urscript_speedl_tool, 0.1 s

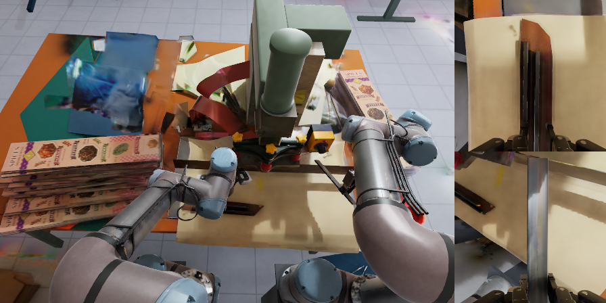R 416 867 405, -43 84 -33, 82 51 26, 26. L -4 979 409, 0 100 0, 9 0 100, 23. Camera 1043, 1 84 54, 100 -1 0

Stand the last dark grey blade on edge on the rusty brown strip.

speedl(in_tool([-0.107, -0.176, 0.183, 0.49, -0.22, 0.12]), a=5) # right
rq_move(255) # right
speedl(in_tool([0.000, 0.000, 0.000, 0.00, 0.00, 0.00]), a=5) # left
rq_move(190) # left
